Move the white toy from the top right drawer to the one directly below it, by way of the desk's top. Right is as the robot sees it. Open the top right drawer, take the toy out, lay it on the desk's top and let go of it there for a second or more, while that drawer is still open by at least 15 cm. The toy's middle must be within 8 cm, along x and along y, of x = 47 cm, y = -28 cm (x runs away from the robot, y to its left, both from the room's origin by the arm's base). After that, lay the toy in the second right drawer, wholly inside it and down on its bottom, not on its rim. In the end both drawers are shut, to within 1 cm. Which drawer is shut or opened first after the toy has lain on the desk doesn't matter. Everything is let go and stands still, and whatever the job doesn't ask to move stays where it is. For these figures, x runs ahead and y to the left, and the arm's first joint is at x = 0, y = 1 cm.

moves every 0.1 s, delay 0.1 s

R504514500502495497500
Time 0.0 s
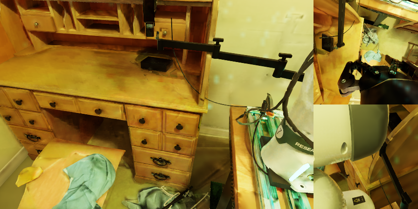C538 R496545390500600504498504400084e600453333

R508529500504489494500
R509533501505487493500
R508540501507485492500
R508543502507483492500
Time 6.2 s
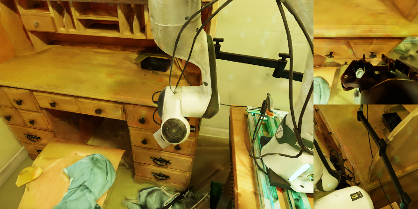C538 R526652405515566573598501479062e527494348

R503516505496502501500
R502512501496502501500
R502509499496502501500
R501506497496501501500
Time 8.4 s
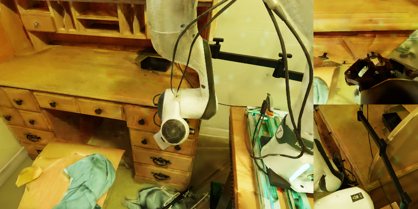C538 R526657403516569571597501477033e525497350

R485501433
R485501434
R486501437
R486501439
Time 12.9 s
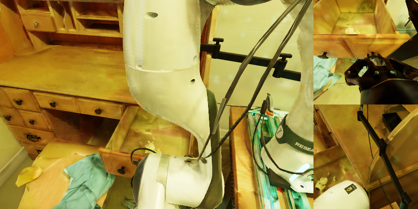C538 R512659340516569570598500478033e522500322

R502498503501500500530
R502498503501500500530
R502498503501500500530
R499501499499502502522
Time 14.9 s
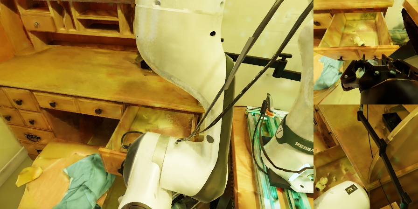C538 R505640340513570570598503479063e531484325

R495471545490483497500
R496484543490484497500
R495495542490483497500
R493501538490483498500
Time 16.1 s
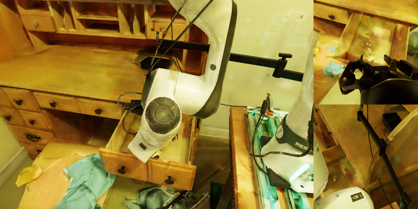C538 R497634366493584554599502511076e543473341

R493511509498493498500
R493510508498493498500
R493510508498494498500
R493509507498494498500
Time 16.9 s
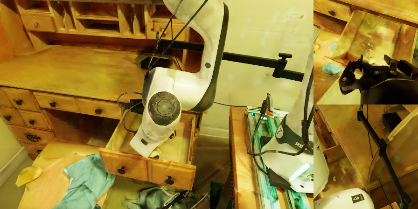C538 R496638370491586550599502516076e541475344

R496503502500496498500
R497503502500497499500
R499503501
hold
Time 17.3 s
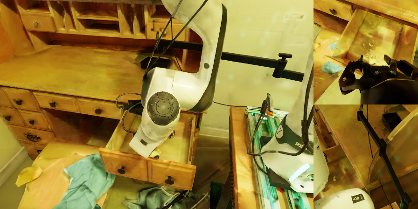C538 R495638370490586550598500519076e540476345

hold
hold
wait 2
R497513504498507500500
R494527508496514500500
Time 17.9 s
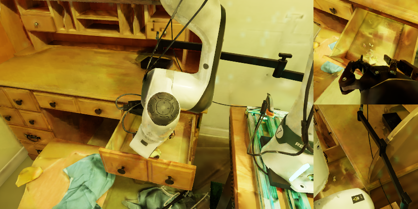C538 R495639370490586550598500519076e539477345

R495528507496515500500
R496535509496514499500
R497538509496513499500
R498536510497510500500
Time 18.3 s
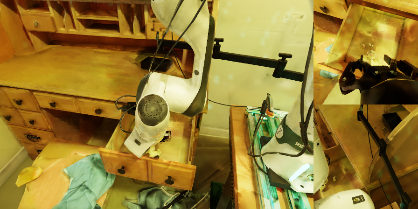C538 R494646373496588548600500509076e535482348

R498533510498508500500
R499527508499506501500
R498521505500505501500
R498513502500503501500
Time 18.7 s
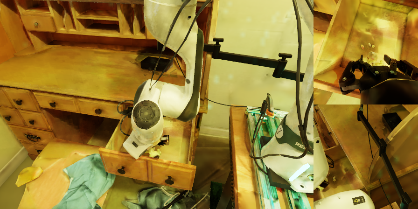C538 R494654377499589546600499504076e531489352

R498507499500503502500
R498503498500503502500
R499501498500502502500
R499500499500502502460
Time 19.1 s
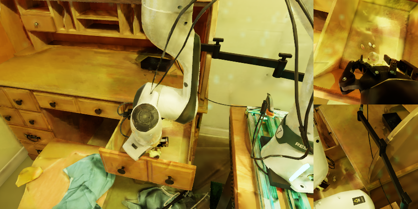C538 R493657378500589546600499503076e529492352

R500500499500502502460
R500500499501502501460
R500500499501502501460
R500500499501501500460
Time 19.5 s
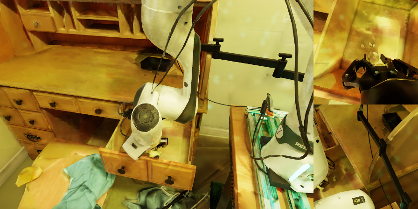C538 R493657377499589546600500502050e529492352

R500500499501500500460
R500500499501500500464
R500500499501500500467
R500500499501500500467
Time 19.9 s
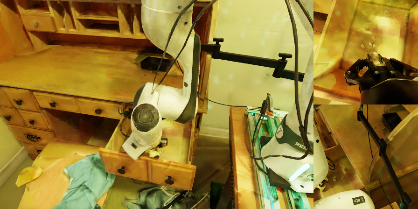C538 R493657377499589546600500501032e529492352

R500500500501500500467
hold
hold
hold
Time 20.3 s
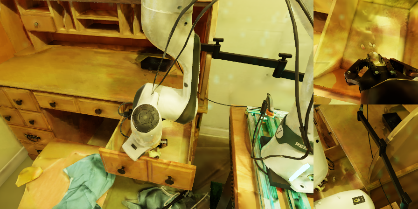C538 R493657377499589546600501501032e529492352

hold
R499480502500508499490
R497461503500515499490
R494443506500521499490
R494429507500522499490
R497425512500523499490
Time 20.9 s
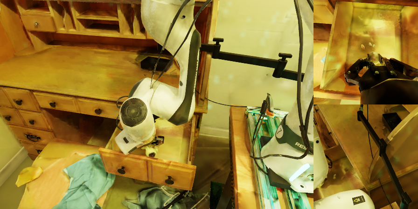C538 R491652378505588547599501487032e530489351

R501425518499524498490
R503428522498524498490
R504432523497524498490
R502437525497524498490
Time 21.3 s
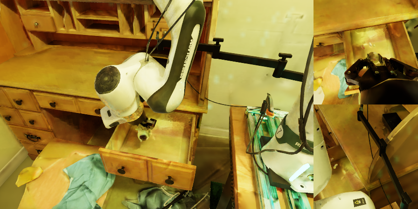C538 R488632384517587546592502462032e540477350

R499441526497524499490
R497449530497523499490
R497456534496523499490
R498468538496523499490
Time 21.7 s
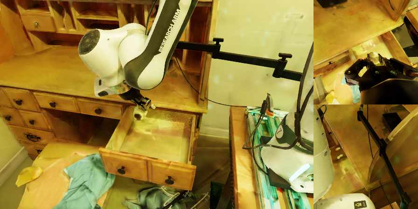C538 R487613394530586540577503436032e548471350

R498476541496522499490
R498486533496517499490
R497495534496516500490
R497501537495516500490
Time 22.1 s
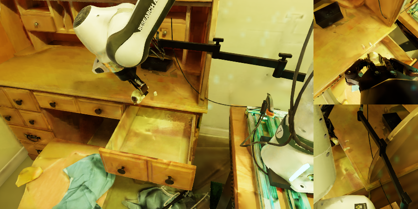C538 R487605405538586534562503422032e549471353

R497503536495516500490
R496503540496517500490
R496503543496518500490
R495503540496517500490
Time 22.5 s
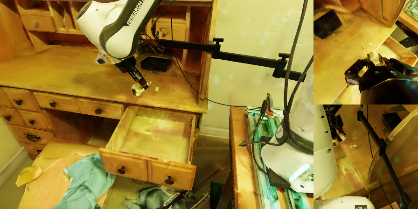C538 R488605418544586526547503412032e546476359

R495506538497516500490
R495508533497514501490
R495509527497513501490
R495508522497511501490
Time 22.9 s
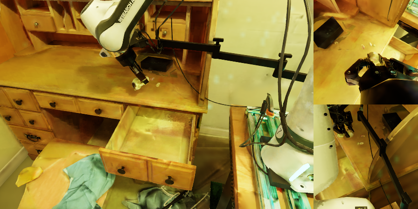C538 R489606429547586519533503406032e542482364

R496509515497508501490
R496509510497505502490
R497509505496503502490
R498509504496503502490
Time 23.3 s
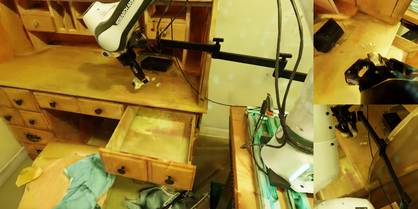C538 R488609434549586516527503404032e540487368

R498508504496502502490
R499508504497502502490
R499508504497502502490
R498506504497502503490
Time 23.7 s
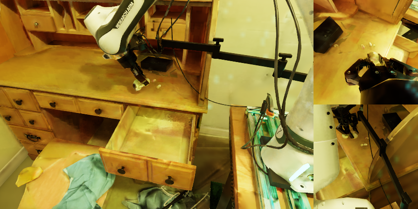C538 R489612434550585515527502404032e539488369

R497503503497501503490
R496501503497501503490
R496501503497501503490
R496501503497501503490
R496501503497501503490
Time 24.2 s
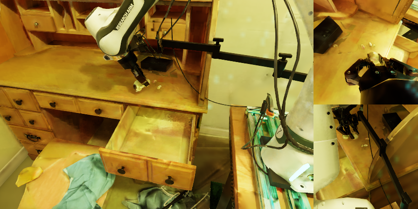C538 R489613435550585515526502403032e539489369

R497501502497501503490
R497501501498500502490
R497501500
R498501499
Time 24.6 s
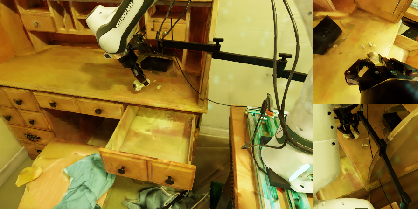C538 R489613436549586513524501403032e539490370

R498501499
hold
hold
hold
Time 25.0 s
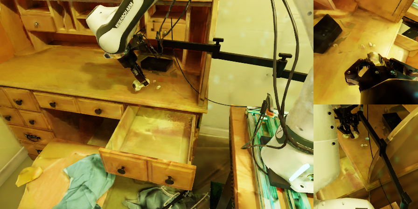C538 R489613436548587513525500403032e539490370

R500500499500500500530
R500500499500500500530
R500500499500500500530
R501500500500500500523
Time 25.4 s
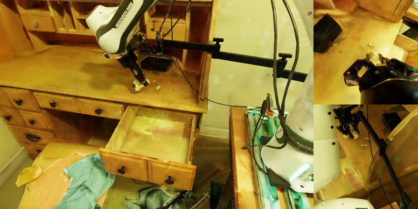C538 R488613435548587513525500403044e539490370

R501500500500500500515
R501500500500500500506
hold
hold
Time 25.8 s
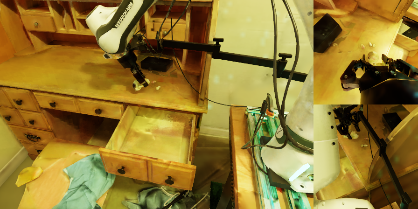C538 R488613435548587513525500403063e539490370

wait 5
R489480494
R478461488
R480463474501496499500
R487471461502492497500
R497484452503489495500
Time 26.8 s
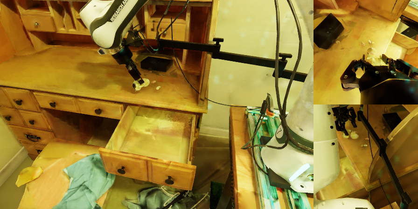C538 R482608432546588514527501404063e539488368

R507495449504487494500
R513501451505487494500
R514503454507488495500
R514501467506491497500
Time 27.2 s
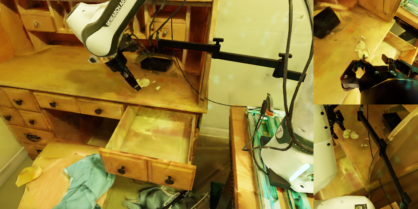C538 R481608417547586520540499408063e539484361

R513500468507491497500
R512500467507490498500
R511501461507489498500
R509499469507492499500
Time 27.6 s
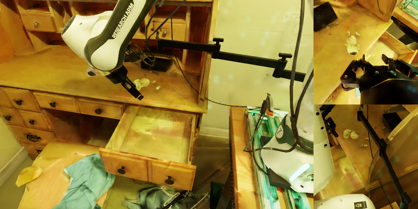C538 R482611406548584527549500413063e539481356

R509500467507491499500
R509500467507490499500
R510502462507489498500
R509500470507492499500
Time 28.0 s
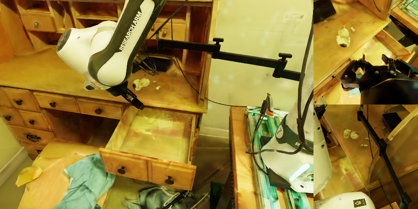C538 R484614394546582534558501418063e539479351

R508500469507491499500
R507501468507490499500
R507502464507489499500
R506500472507491500500
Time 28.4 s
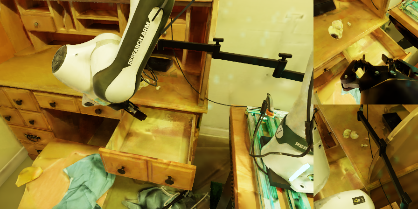C538 R485616384545580539565501424063e538478347

R506501470507491500500
R506501469507490500500
R506502464507489499500
R505501472506491500500
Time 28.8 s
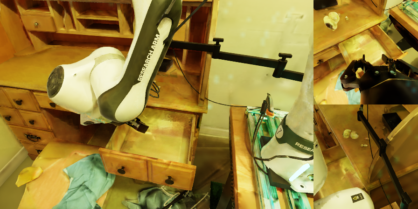C538 R486620371542578547573501432063e537478341

R504502471507490500500
R504503470507490500500
R504505466507489499500
R503504473507491500500
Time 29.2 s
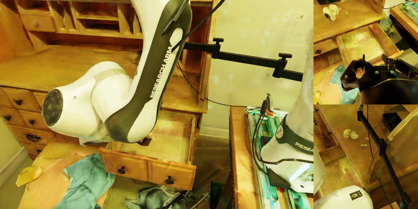C538 R487622360538576553580501440063e536478336

R503507473507490499500
R503510473508489499500
R504513469508488498500
R503509477508491499500
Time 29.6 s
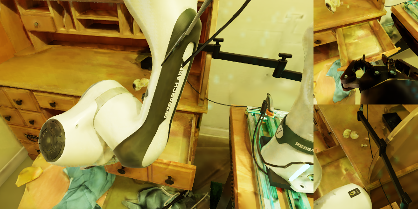C538 R488624350534575557585501448063e535479332

R502518484509490499500
R499526491509489499500
R498535493509487499500
R496529496508490500500
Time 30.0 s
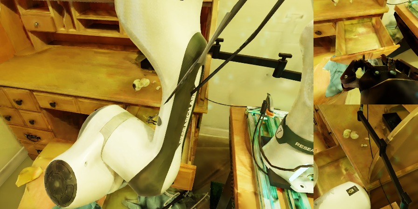C538 R490632341528572564592500460063e531484326

R494534501508490500500
R491537506507489500500
R490543510507488500500
R491535509506491501500
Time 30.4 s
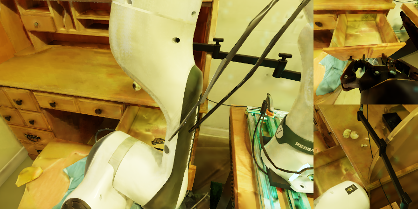C538 R492642340523568569595497470063e526492323

R494526522506494502500
R496517534505495503500
R495509534504497504500
R498503540504498504500
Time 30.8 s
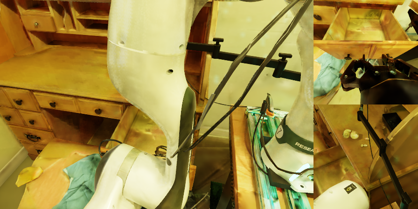C538 R492650343521566572597496476063e523499322

R502499543503499504500
R506496550503499504500
R510494560504499503500
R512492565504500502500
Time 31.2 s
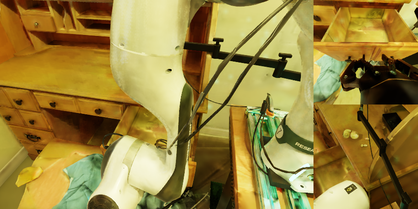C538 R492653353518567572597497478063e522499325

R514490567504500502500
R511489553503500502500
R511488551503499502500
R510488551503499503500
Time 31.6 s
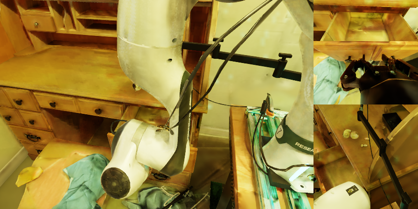C538 R495653367519567572597497477063e522498330

R511488555503499503500
R510488548504500502500
R510488551504500502500
R511488553504500502500
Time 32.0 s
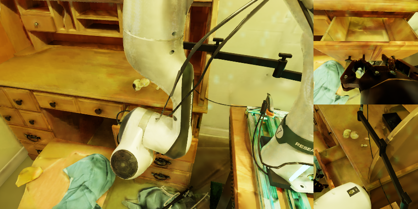C538 R498653378518567572597498477063e523497335

R512488557504499502500
R510488549503499502500
R510488551503500502500
R510488552503500502500
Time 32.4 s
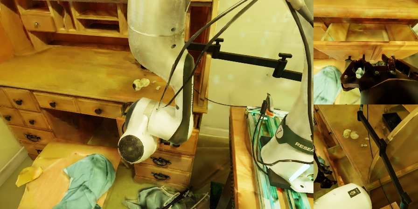C538 R500653389518567572597498478063e523497338

R511488554503500502500
R509489548503499502500
R509489546504499501500
R508489542504499501500
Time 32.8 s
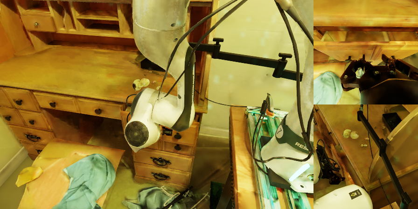C538 R503652400518567572597498477063e524497343

R507489539504500501500
R505490534504500501500
R504491532504500501500
R503491530504499501500
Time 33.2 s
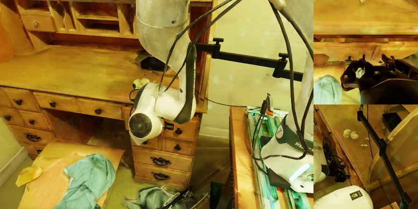C538 R505652408518567572597498477063e525497347

R503491529504499501500
R503492529504499501500
R503492529504499501500
R502492529505500501500
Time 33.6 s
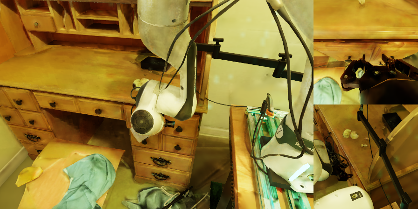C538 R506651411517568571597498478063e525497348

R502492528505500501500
R501492525505499501500
R500493523504499501500
R500493521504499501500
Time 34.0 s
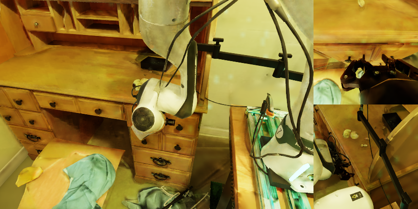C538 R507651413518568572597499477063e525497349

R500493520504499501500
R499493519504499501500
R499493519504499501500
R499493517504500501500
